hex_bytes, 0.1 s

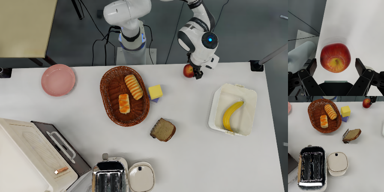R 267 1080 385, 2 100 0, 30 0 -95, 89. Camera 1150, 0 98 21, 100 0 0

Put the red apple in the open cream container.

7FE7FD851800800800000
